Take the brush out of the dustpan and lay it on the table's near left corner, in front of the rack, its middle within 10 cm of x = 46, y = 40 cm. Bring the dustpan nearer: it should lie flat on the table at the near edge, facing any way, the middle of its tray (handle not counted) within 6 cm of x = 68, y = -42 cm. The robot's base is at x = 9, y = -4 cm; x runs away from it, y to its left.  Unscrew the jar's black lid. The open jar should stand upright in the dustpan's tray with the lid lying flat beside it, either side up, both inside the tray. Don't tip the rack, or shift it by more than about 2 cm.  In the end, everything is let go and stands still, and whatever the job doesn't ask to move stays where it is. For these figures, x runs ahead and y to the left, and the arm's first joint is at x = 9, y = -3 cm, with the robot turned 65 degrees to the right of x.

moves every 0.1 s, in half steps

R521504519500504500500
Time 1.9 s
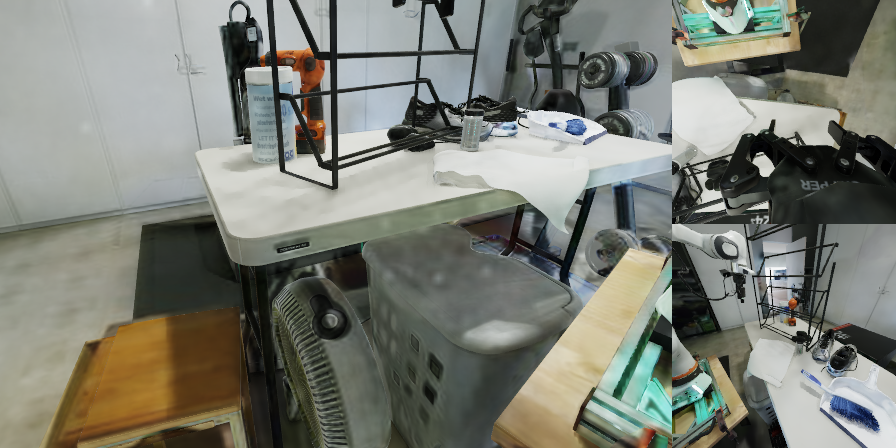C526 R530493400499598480414489450088e626422340

R540510536502508498500
R560514556502512498500
R575516567504514498500
R583516571506512498500
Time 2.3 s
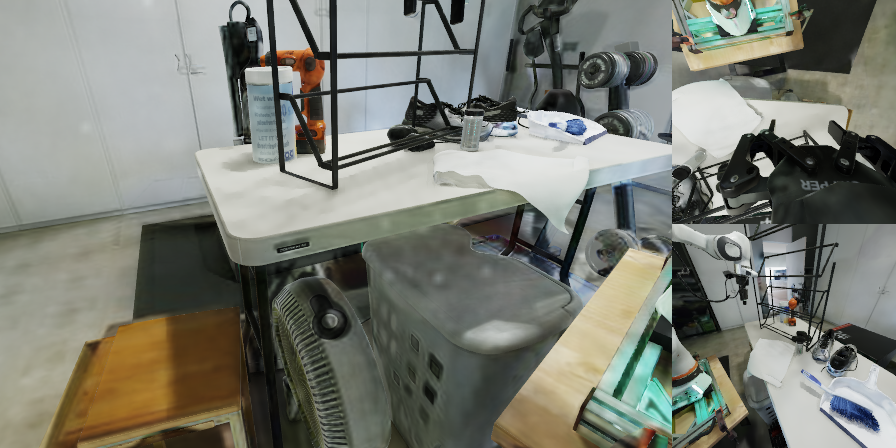C526 R535495405499598480412489454088e626422341

R583514571508512498500
R583514569508512498500
R581514567508512498500
R581514567508512498500
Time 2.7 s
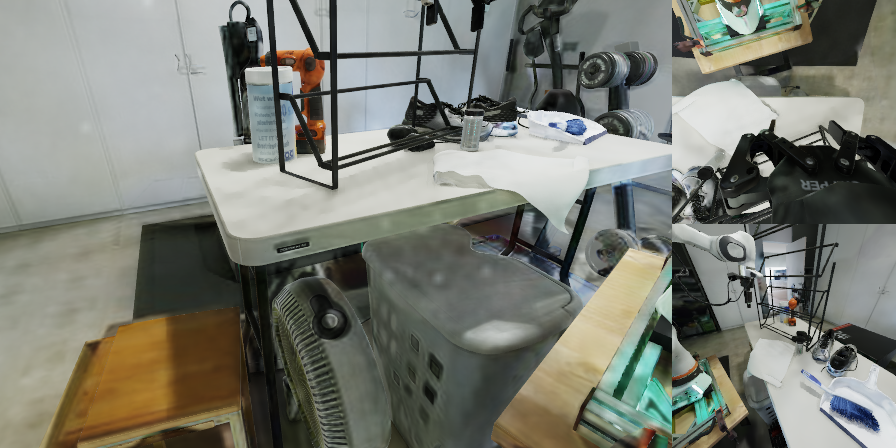C526 R546497415499598481408492461088e628422341

R581514567508512498500
R581514567508512500500
R581514567508512500500
R583514567508512498500
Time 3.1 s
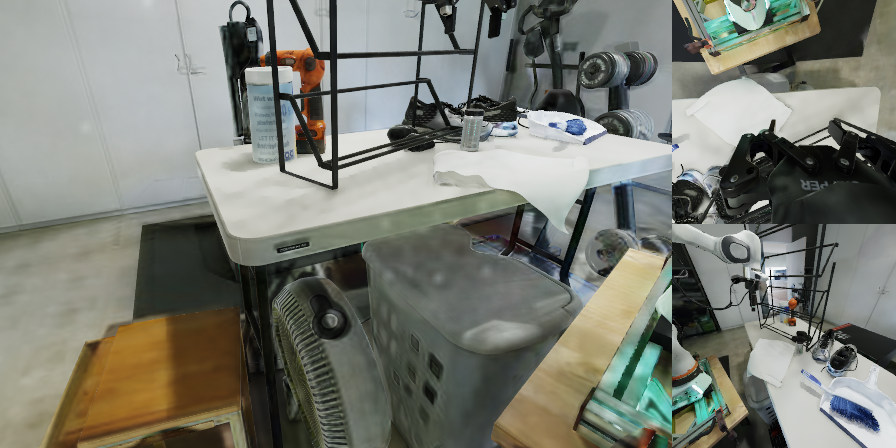C526 R558500426499599483405493468088e629422341

R583514567506512498500
R581514569506512498500
R579516569506512498500
R579518573506512498500
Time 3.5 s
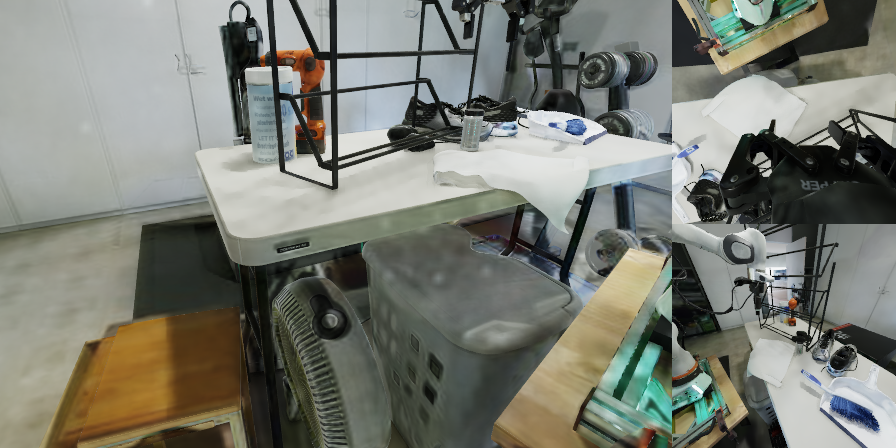C526 R569502435498599485403495475088e629422342

R577520573506512496500
R577520573506512496500
R577520575506510496500
R575518575506510496500
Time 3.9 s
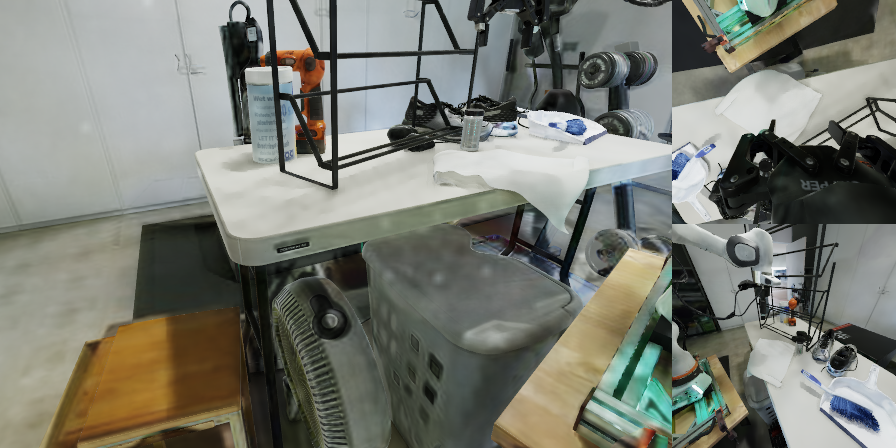C526 R580505444499599486402496482088e629422345

R577516577506512496500
R577514579506512496500
R577512581506512496500
R577512581504512496500
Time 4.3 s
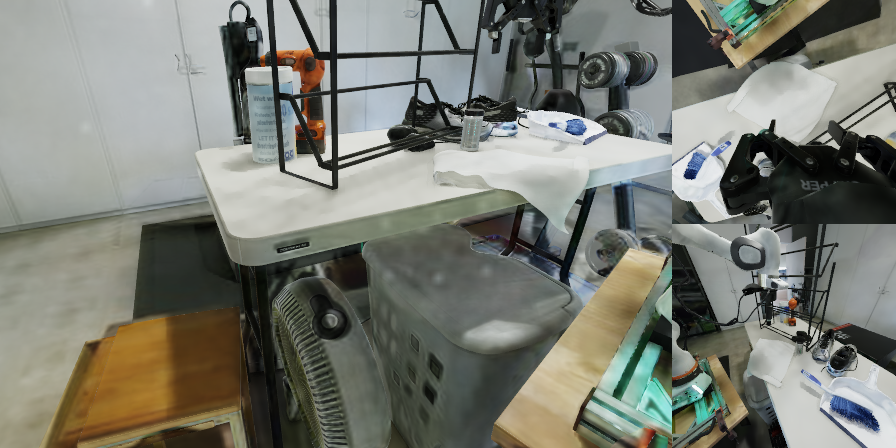C526 R591508453498599488401497489088e628422349

R577512583504512496500
R577512583504510496500
R578512585504510496500
R577512583504510496500
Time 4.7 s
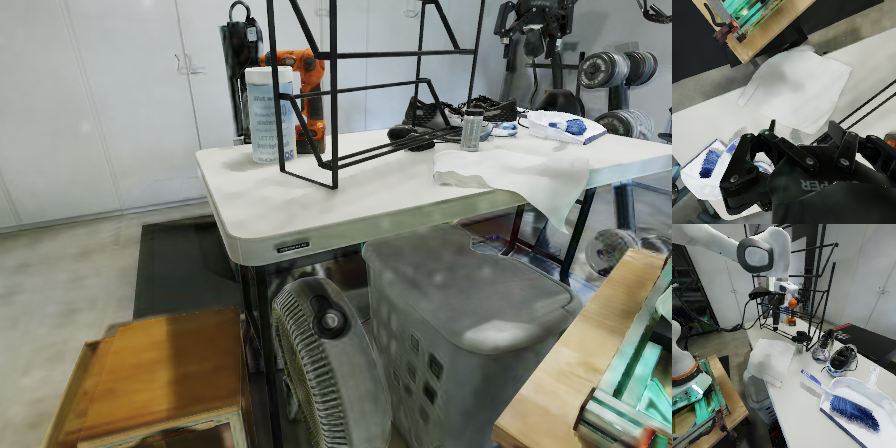C526 R600510462498599489400498495088e627422353

R577512583504512494500
R577514583506512494500
R579514583506512496500
R579514583504512496500
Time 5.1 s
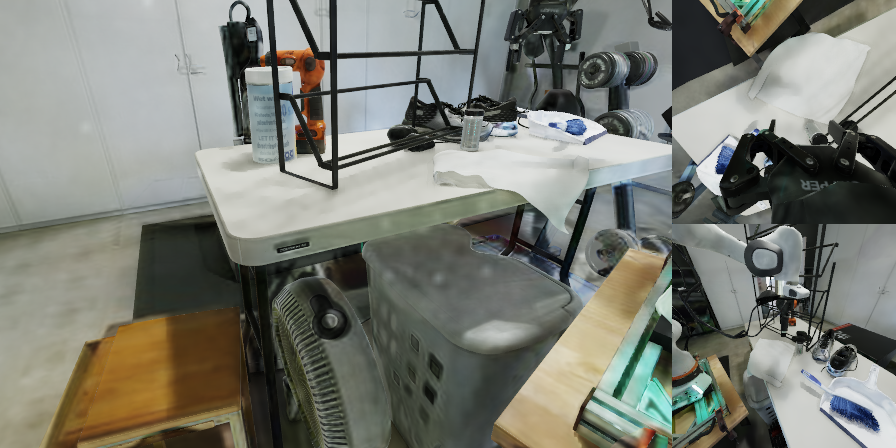C526 R610513471499600491400499503088e625423360

R579512583504512496500
R578512585504512498500
R576514585504512498500
R574514585504512500500
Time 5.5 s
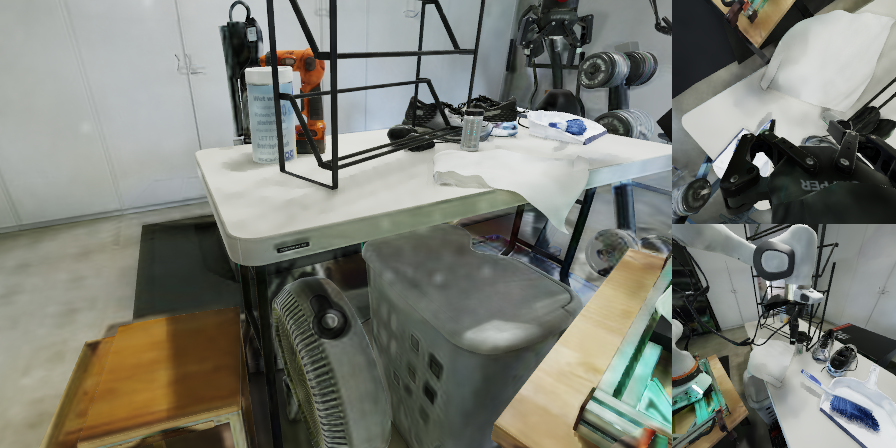C526 R623516482501600493401502510088e624425369

R572514585504512500500
R570514585504512502500
R570514587504512502500
R570514587504514502500
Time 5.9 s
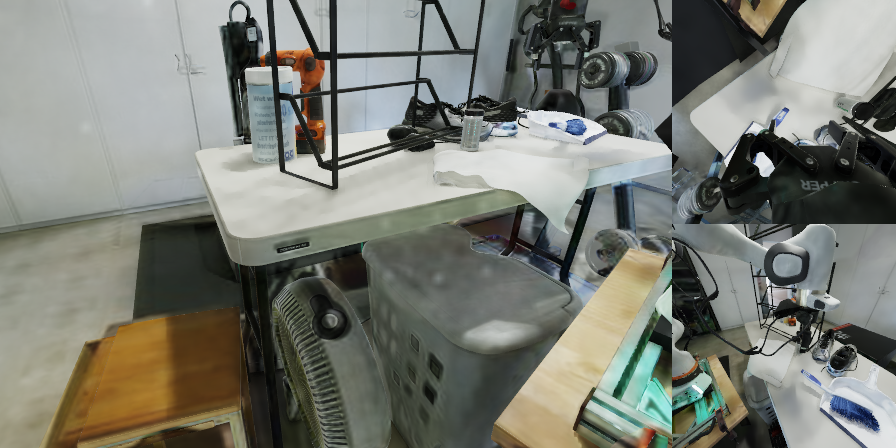C526 R634518491501600494402502517088e623429378

R572514587504514502500
R572516587504514502500
R574518587504512502500
R574520587504512502500
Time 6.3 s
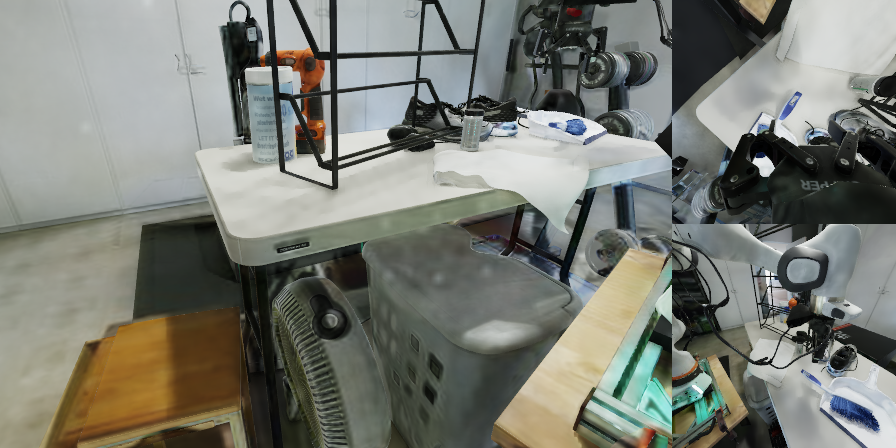C526 R644521501501600496403502525088e623434387

R574522585504514502500
R572524585504514502500
R571524583504514502500
R571526581502514500500
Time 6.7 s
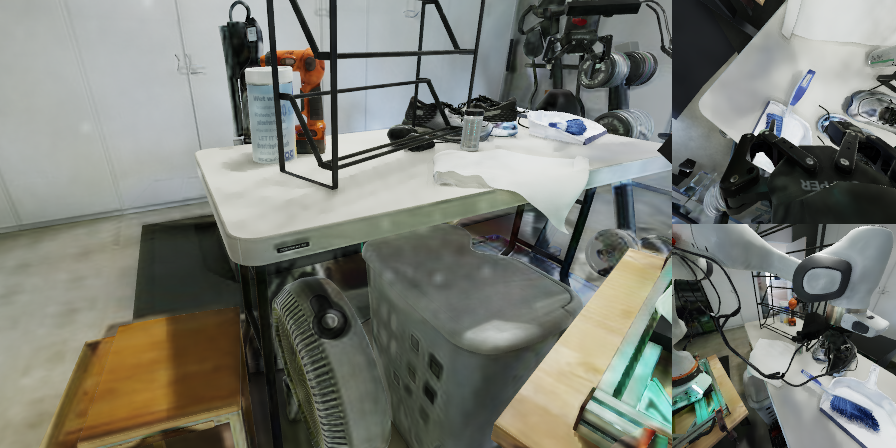C526 R655525511501600499405502532088e625441397

R571528581502514500500
R565528575502514502500
R557526568500514502500
R548522556500512502500
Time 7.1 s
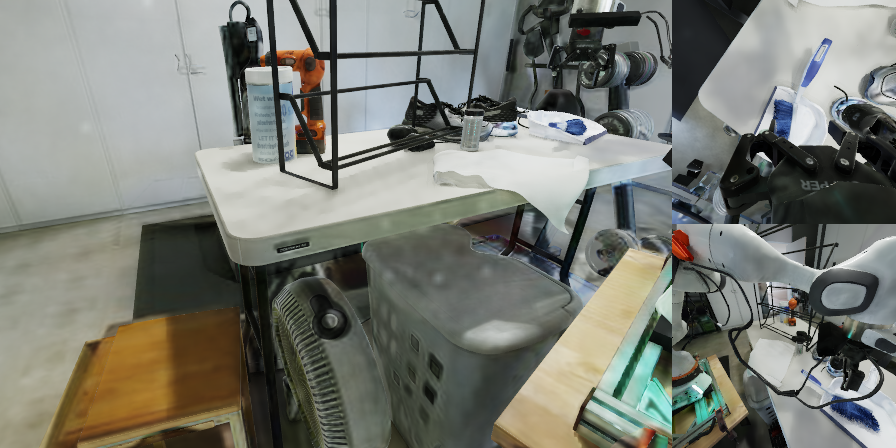C526 R664530520502600500408502538088e628449406

R532512541500510502500
R523508535500508504500
R517504529500508504500
R517502527500508504500
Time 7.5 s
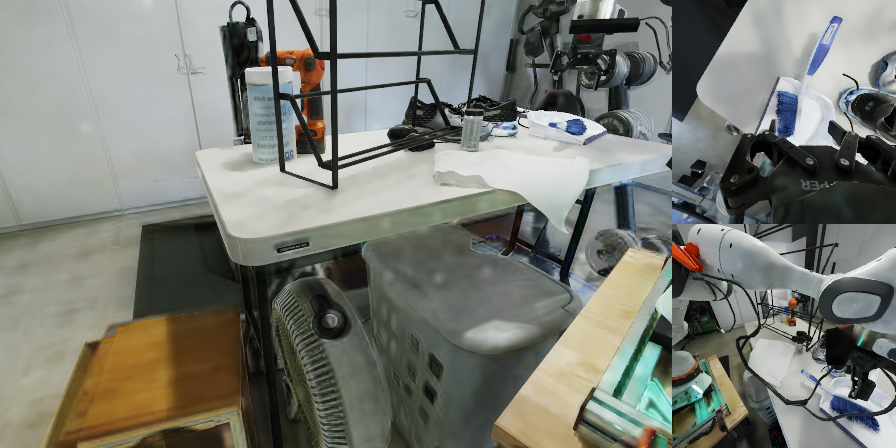C526 R668533525502600501409502541088e630455410

R517504525500508504500
R515504521498508504500
R513504519498508504500
R511502520500506504500
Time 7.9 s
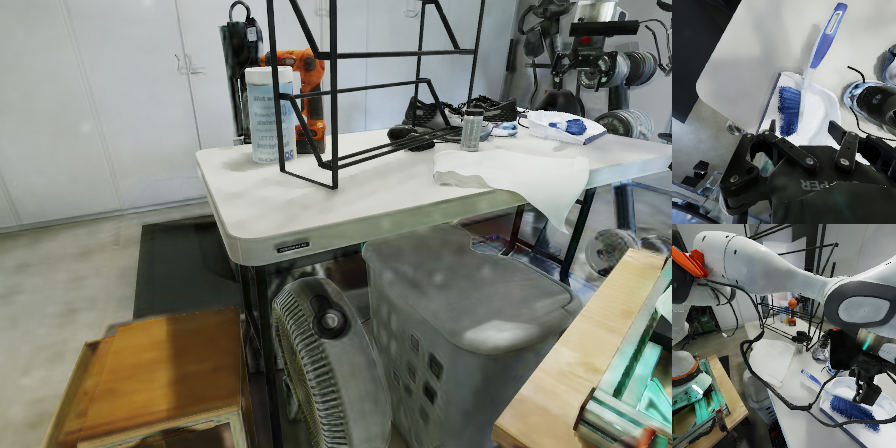C526 R671534527503600501410502543088e632458412

R511502520500506504500
R509502516500506504500
R506498512500506504500
R502496510498504504500
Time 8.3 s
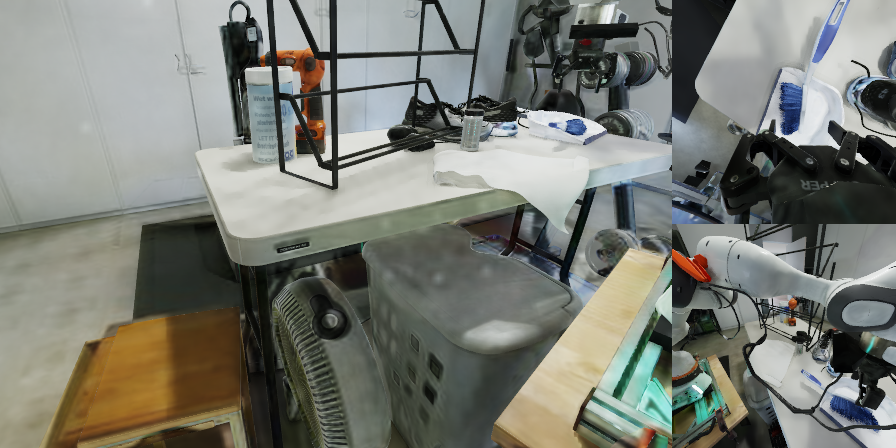C526 R672535528503600502410502544088e633460414

R500494508498504506500
R498494506498504506500
R498494506500504506500
R500496504
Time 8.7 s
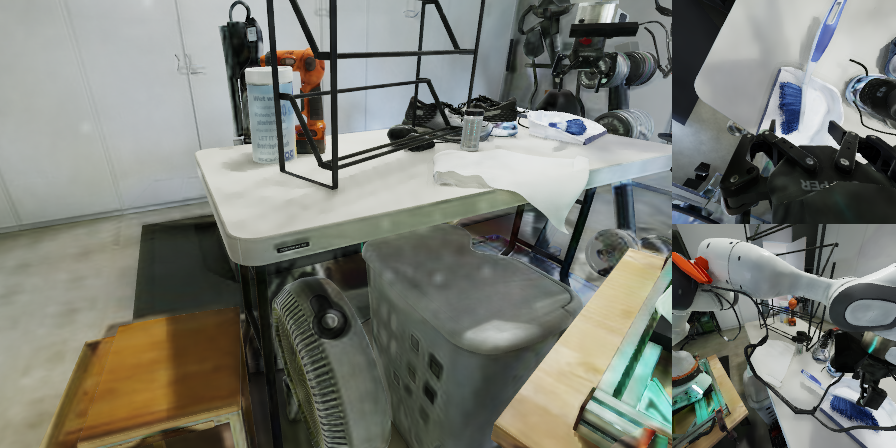C526 R672535529502600501411501545088e633461414

R498498504
hold
hold
hold
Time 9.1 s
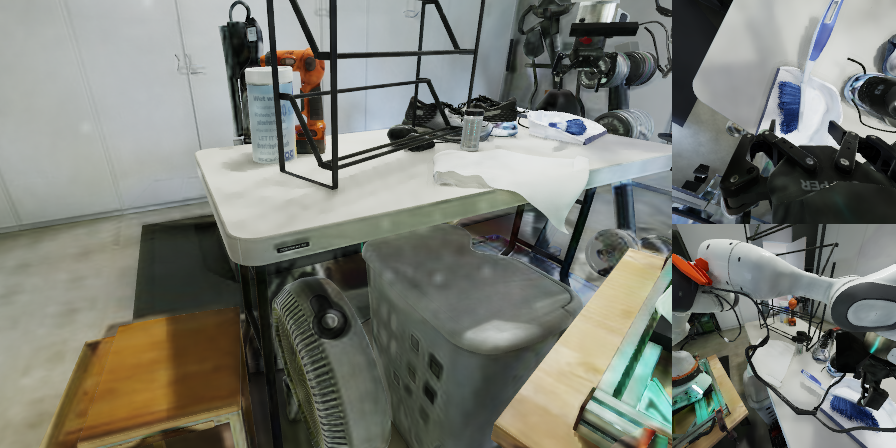C526 R672535529501600501411500545088e634462415

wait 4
R502520496
R502540496
R502564494
R504582496
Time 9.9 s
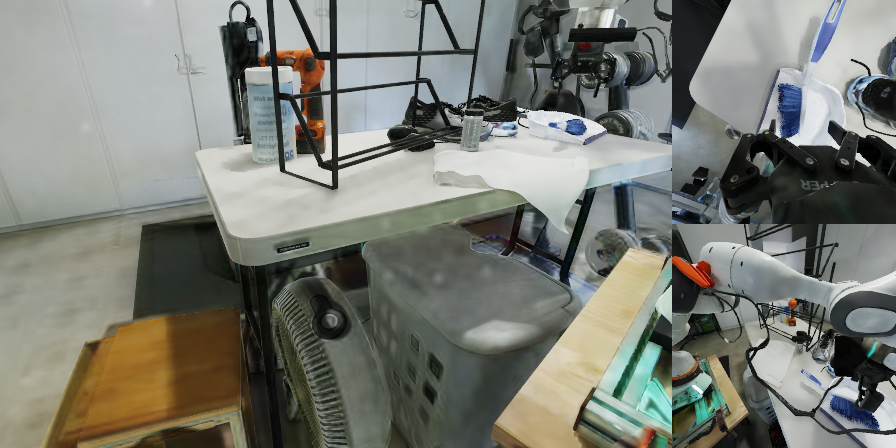C526 R672538529500600500411500546088e634463415

R504592500
R504594500
R502590502
R502586502
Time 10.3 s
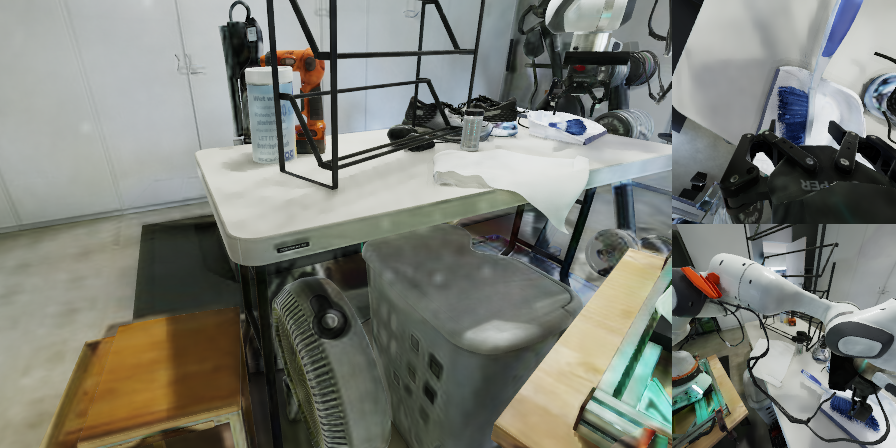C526 R672553528500600499412500547088e634466417

R502572502
R502562502
R502544502504496498500
R502530504504496498500
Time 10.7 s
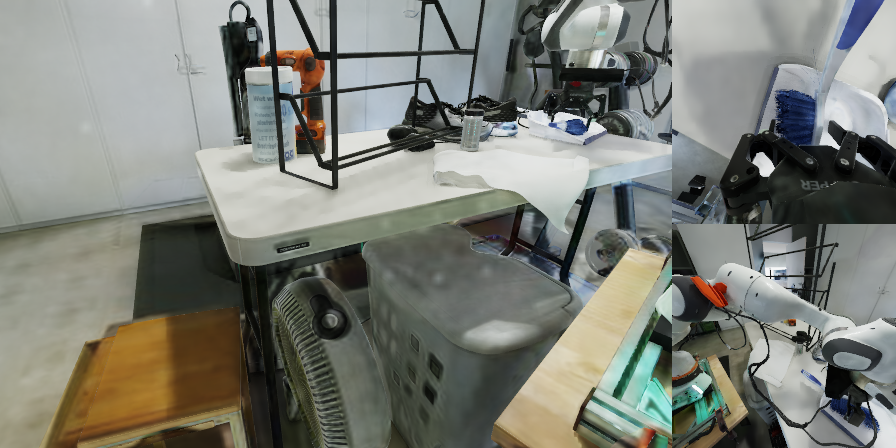C526 R672562528500600499412501547088e634469418

R502516504504496498500
R502508504506496498500
R502504504506496498500
R502504504506496498500
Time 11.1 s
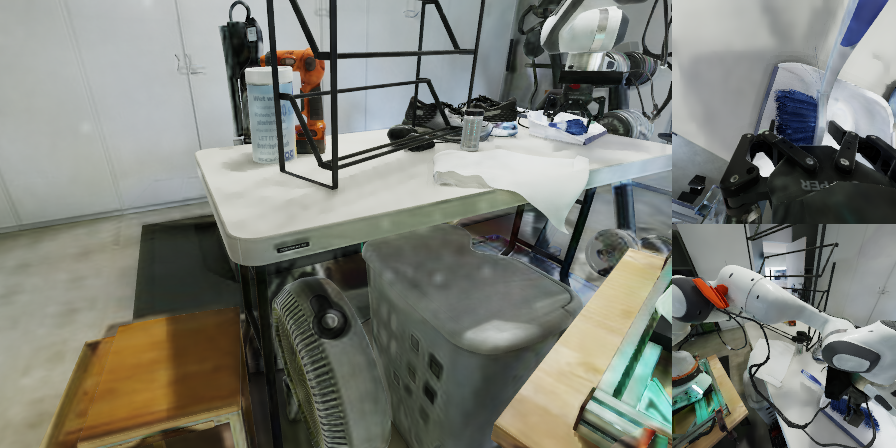C526 R673563528500600499412501547088e634470419

R502504502504496498460
R502504502504496500460
R500504500504496500460
R500500498502496500460
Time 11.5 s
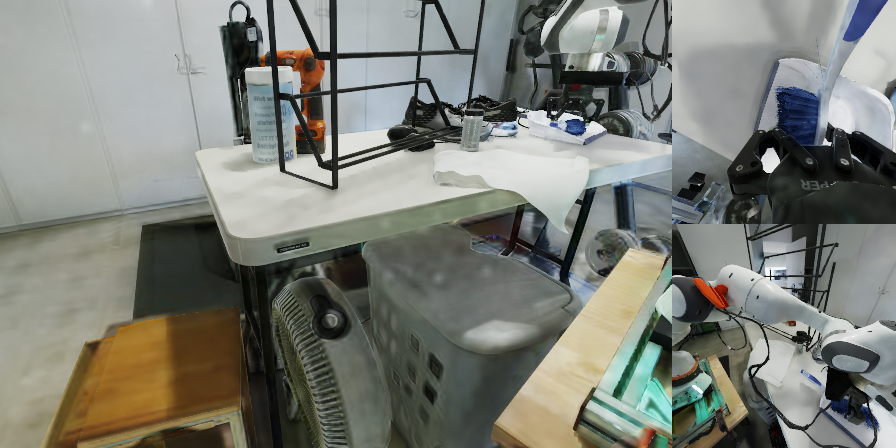C526 R673563529501600501411500546064e634469419

R498504494500498500460
R500506492500500500460
R500506492498500500460
R500506492498500500460
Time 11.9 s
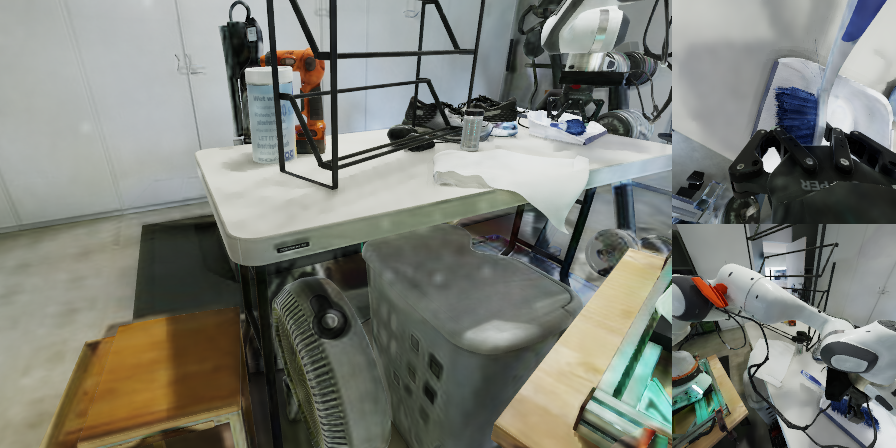C526 R673563530501600502411500546062e633469418

R500506492
R500506492
R500506492
R500506492
R498482492
R498460492
R498426492
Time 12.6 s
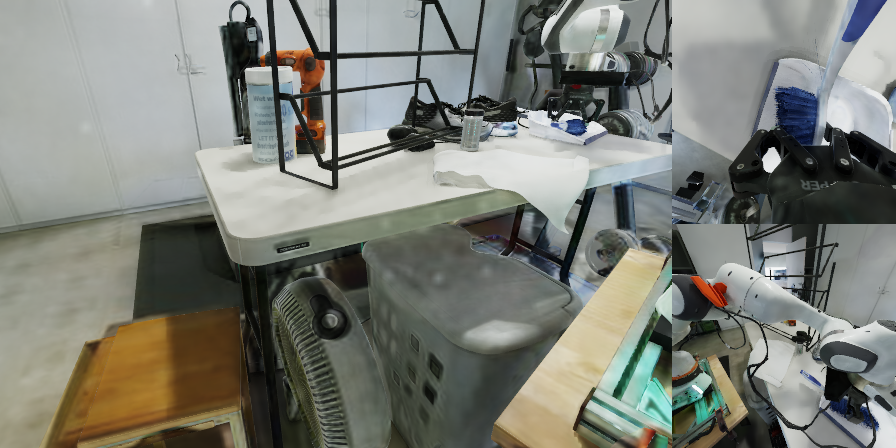C526 R673562529500600502411500546062e633468418

R498392494
R498364492
R502348492
R506346492
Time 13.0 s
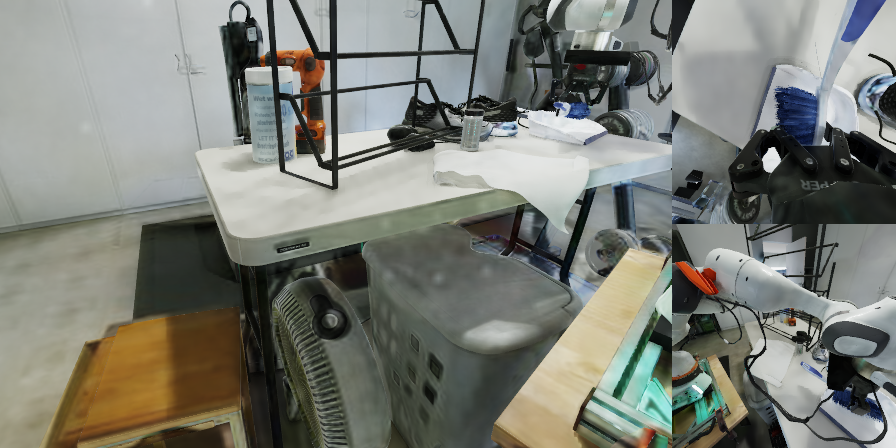C526 R671548529498600503411497545062e633463415

R510350494496500494490
R512392496496500492490
R514430495496502492490
R516462495494502492490
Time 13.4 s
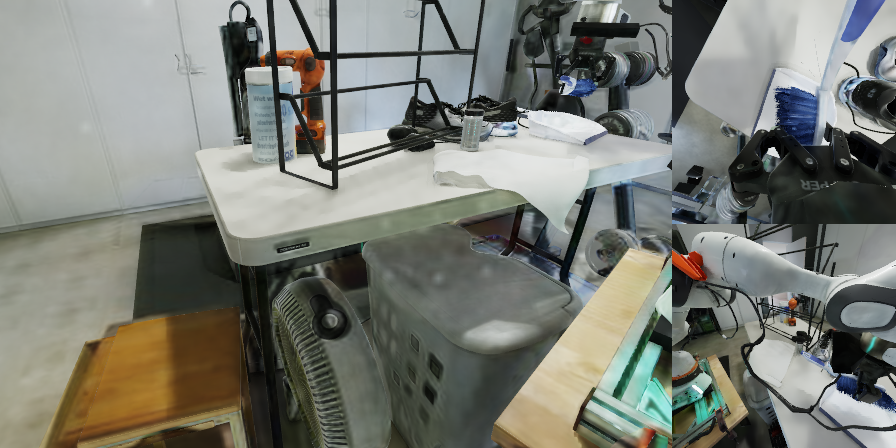C526 R670534529497600504410496544062e634459413

R518478495494504492490
R518478497494504492490
R518478499496504492490
R516478503496504492490
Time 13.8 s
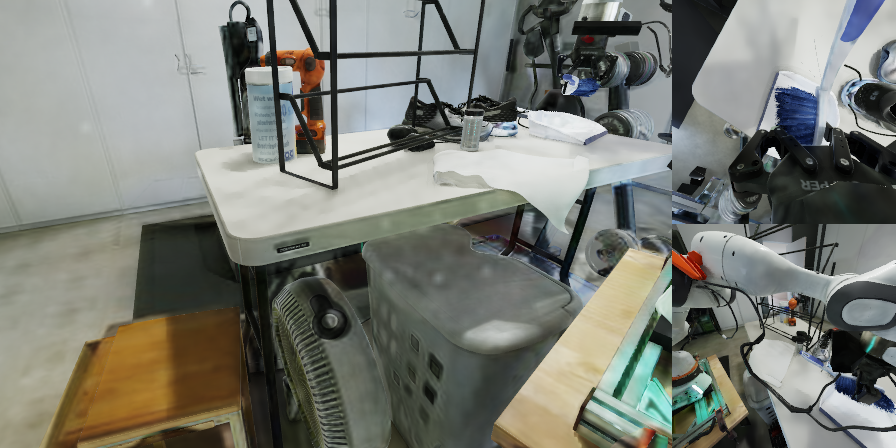C526 R671534527499600501411498545062e634459413

R510480510500502494490
R507484514
R502490512
R500494508
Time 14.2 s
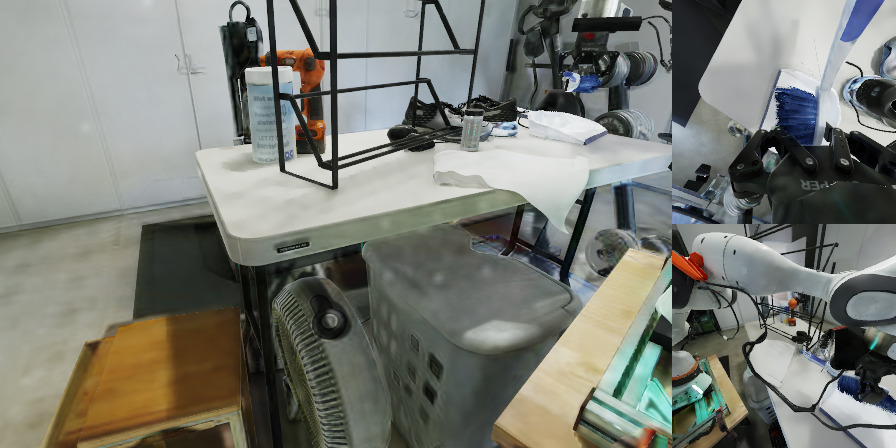C526 R673532528501600501411500546062e634460413

R500498504
hold
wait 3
R479500481500502502490
R461500466
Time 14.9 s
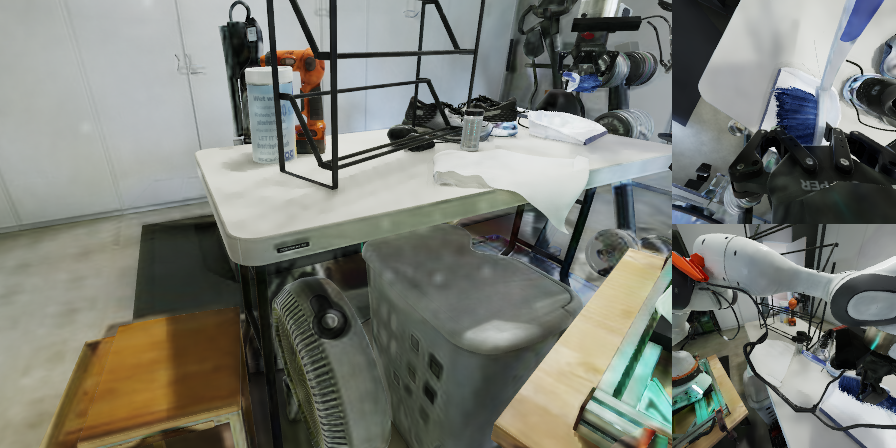C526 R673532528501600501411501546062e634461414

R440500446502506500490
R423496433502506500490
R415494419504508500490
R410494410504508502490
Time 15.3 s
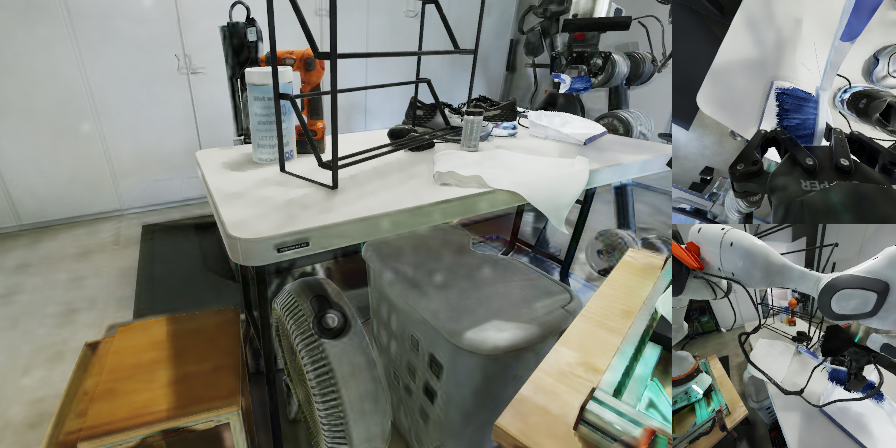C526 R663532523502600500413502549062e628452408

R414496405506508502490
R414498401506508502490
R416500401506508502490
R414502399506506502490
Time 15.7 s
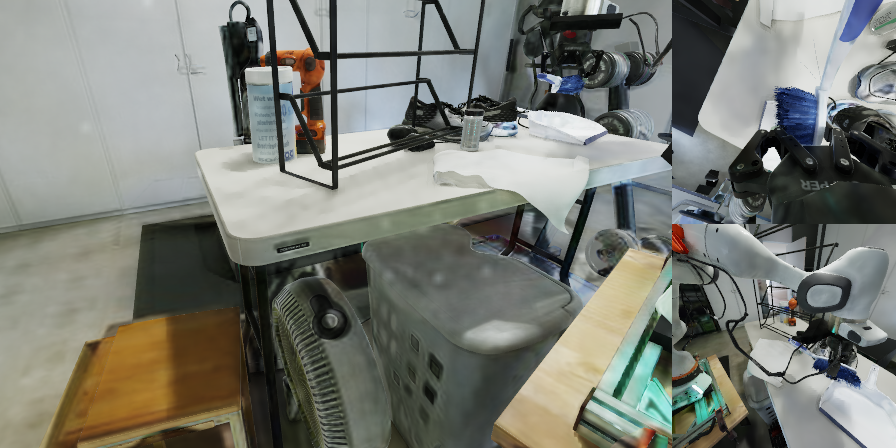C526 R654531515503600501415502552062e624443400

R414502401506506504490
R414504401506506504490
R416504403506506504490
R416504403506506502490
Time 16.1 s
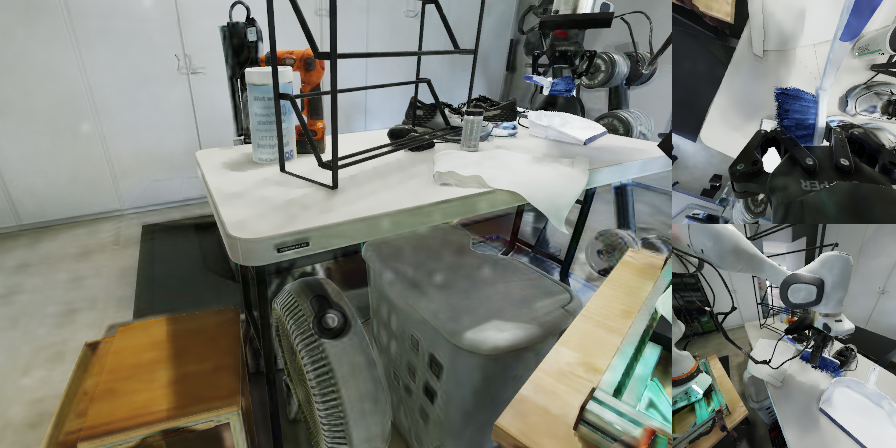C526 R641531503503600501417502555062e621434388

R416504405506506502490
R414502405508506502490
R414504405508506504490
R412504406508506504490
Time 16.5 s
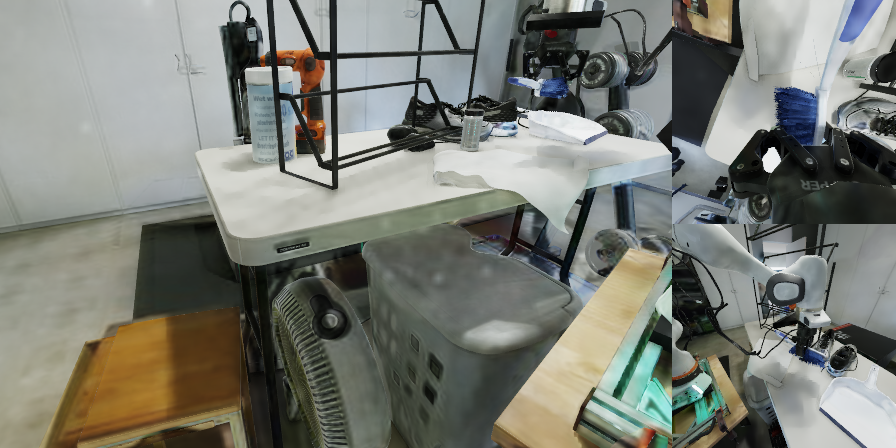C526 R631531493504600502419502559062e621429378

R410504406508506504490
R410506408508506504490
R408506408508506506490
R410508408508506506490
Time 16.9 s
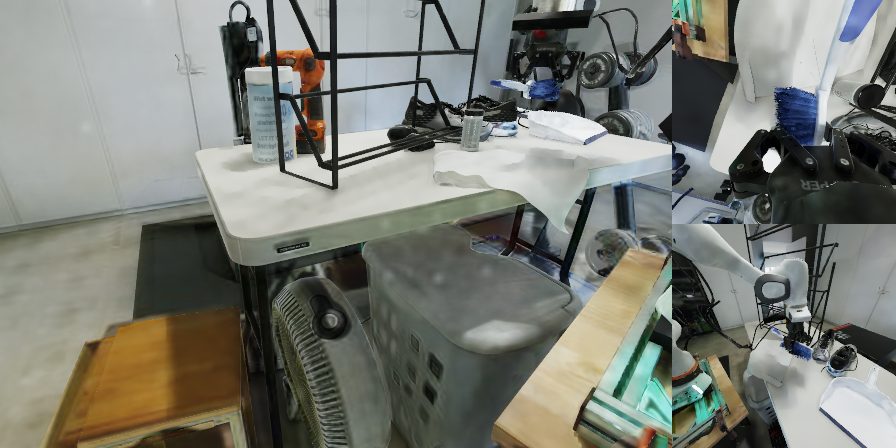C526 R620531484504600503422501562062e622426369

R410508408508506504490
R412510409508504504490
R410512410508504504490
R412512409508506504490
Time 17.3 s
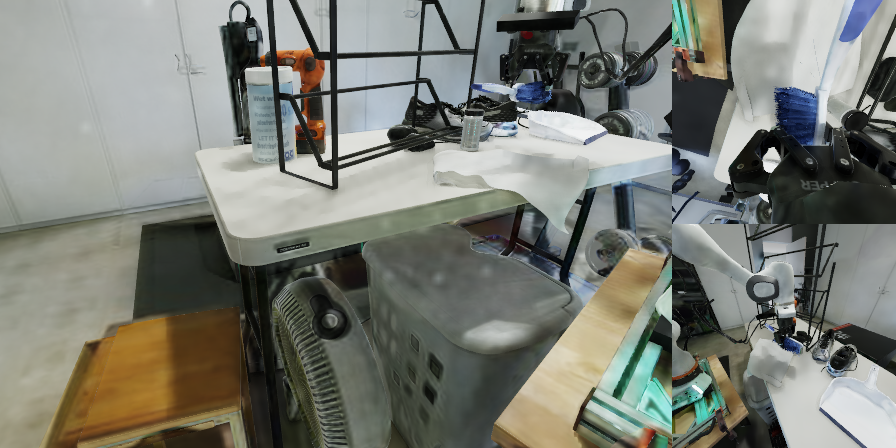C526 R610532475504600504424501565062e624424362

R412514411508506504490
R414514411508506504490
R414514411508506506490
R414516411508506506490
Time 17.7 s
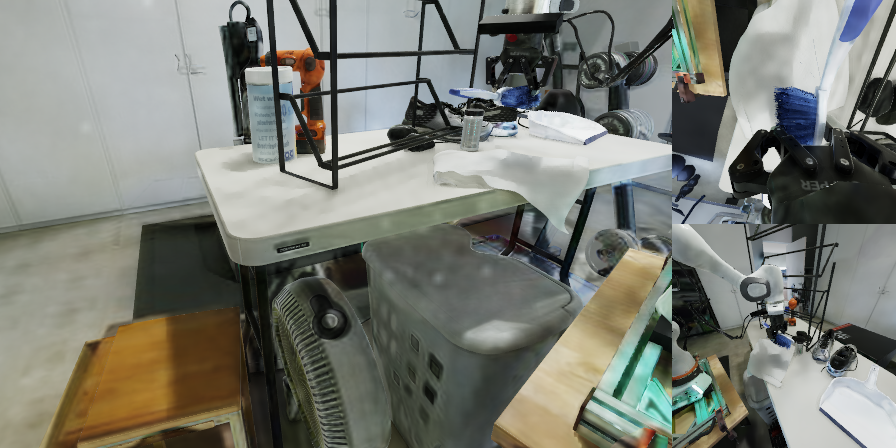C526 R596533465504600505428500569062e625423356

R416516413508506504490
R416518413508506504490
R418518415508506504490
R418520415508506504490
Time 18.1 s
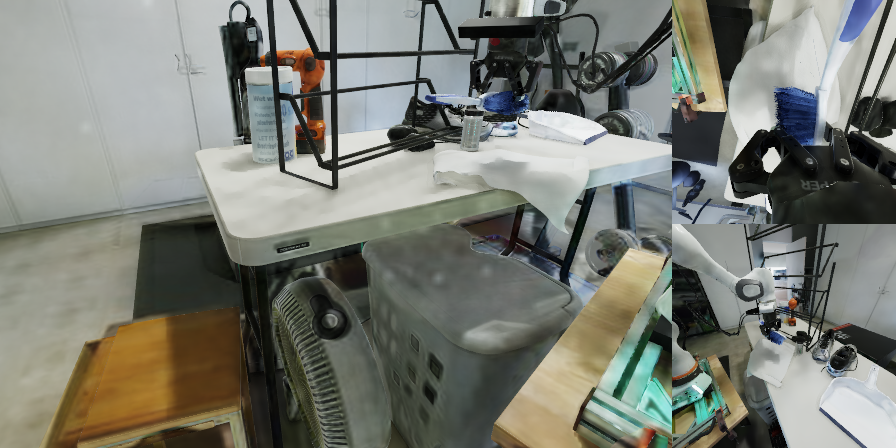C526 R584535456504600506431498572062e625422351

R420520415508506504490
R421522417508508504490
R423522417506508504490
R423524419506508504490
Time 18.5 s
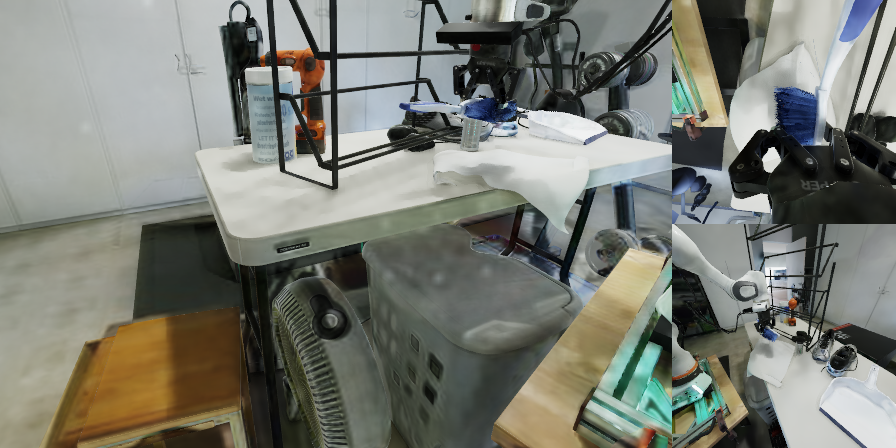C526 R572537446505600507435498576062e625422349

R425524419506508504490
R425526421508508504490
R425526421508508506490
R425526421508508506490
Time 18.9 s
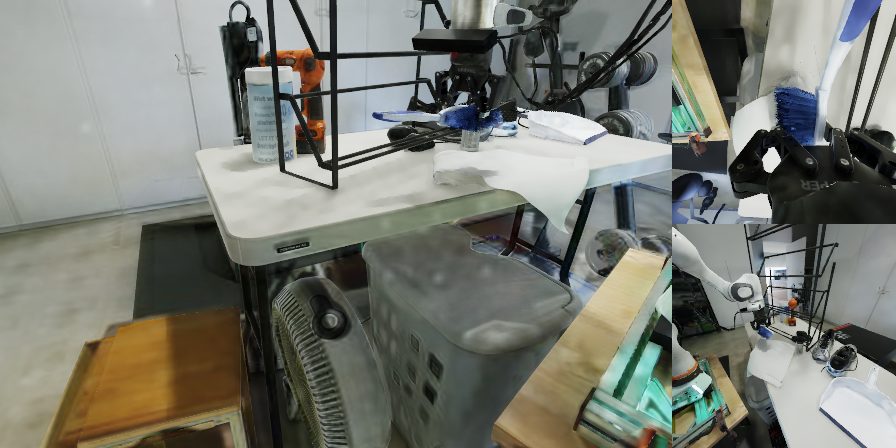C526 R562539439505599509438496578062e623422348

R427526421506508504490
R427526423506508504490
R427528425506508504490
R425532427504508504490
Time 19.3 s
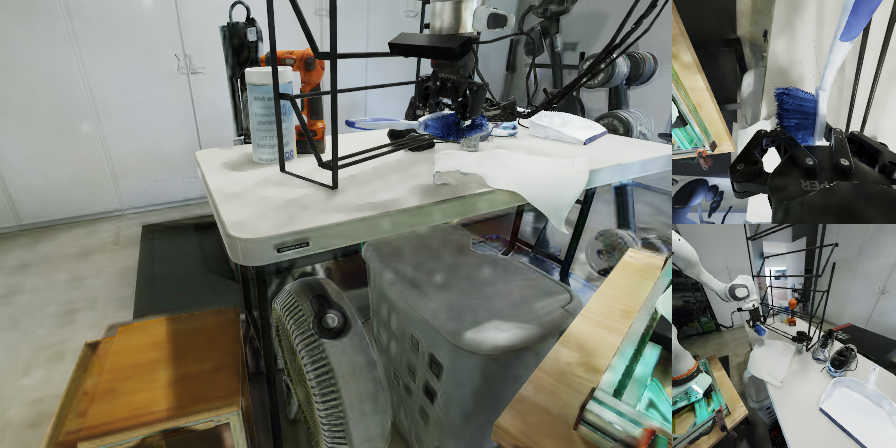C526 R549541428505599511443494582062e621422346

R425534427504508504490
R425536429504508504490
R423538433504508504490
R421540437504506504490
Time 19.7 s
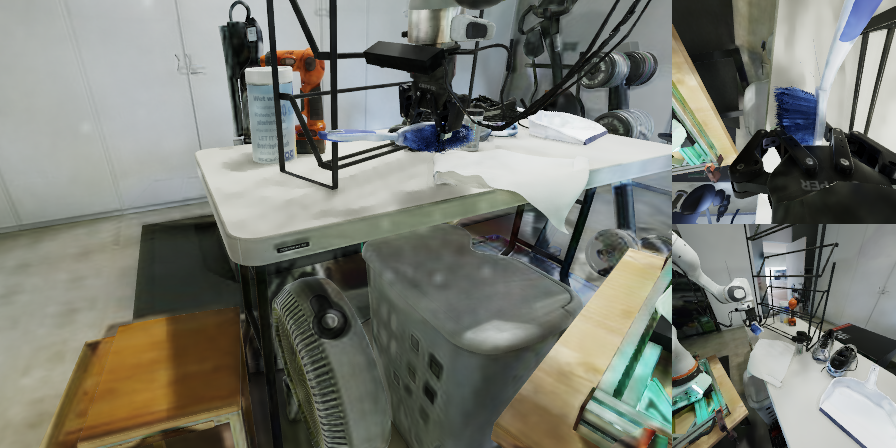C526 R538545419505599512447492585062e617422348

R420548445504506504490
R422556449504504504490
R442548464
R451552470
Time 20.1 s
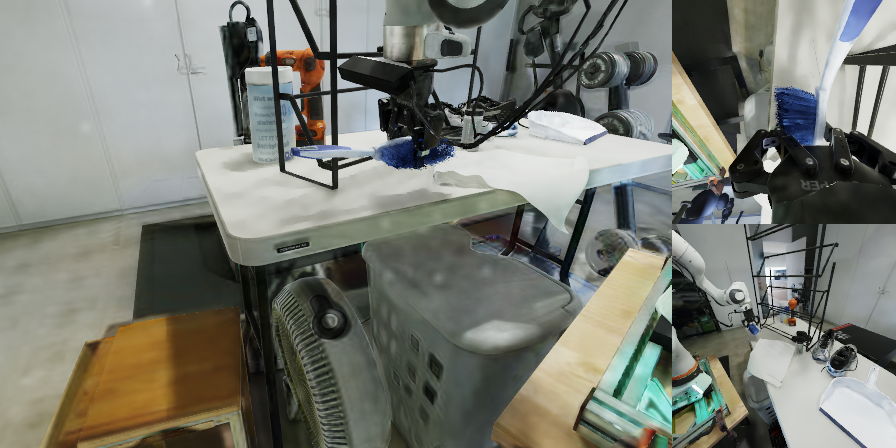C526 R529549413505599514450491586062e612423351

R457552478500502502490
R459550478
R465542477
R469540479
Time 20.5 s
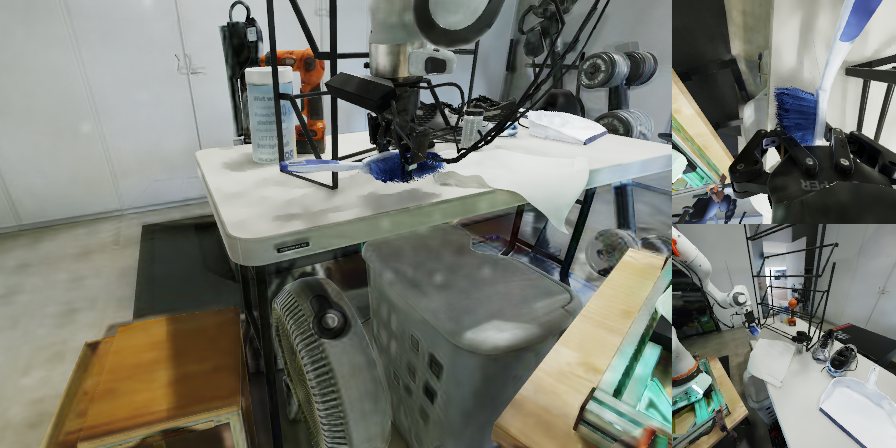C526 R524556412506599513451491587062e607425357

R473536481
R477532481
R479530481
R481528479
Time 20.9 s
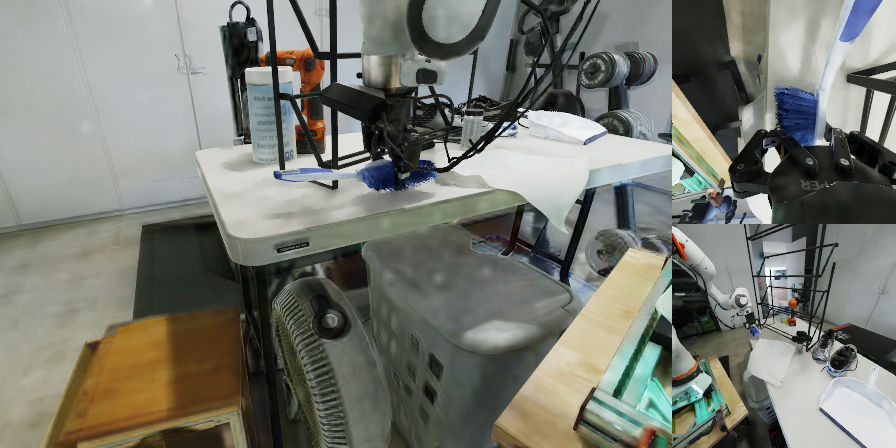C526 R521559412506599513452491587062e604426359

R483524481
R483524481
R485524481
R487520481
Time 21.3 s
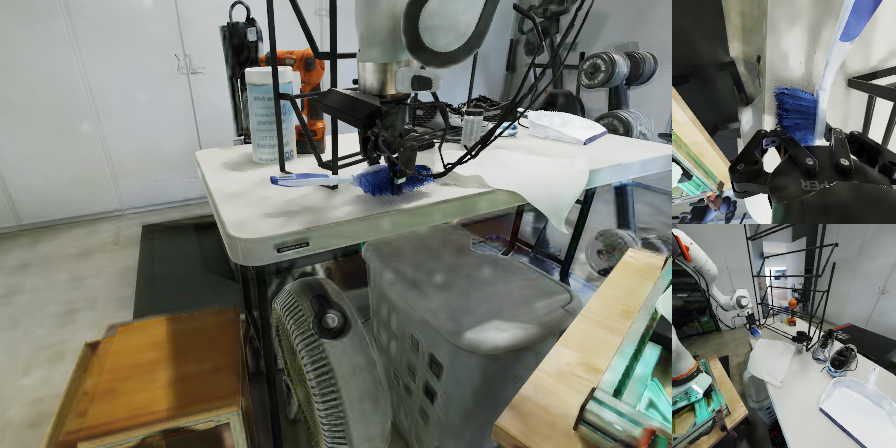C526 R520561412506599513452491587062e602427361

R489516478
R491512480
R493510480502496504490
R495508480502496504490
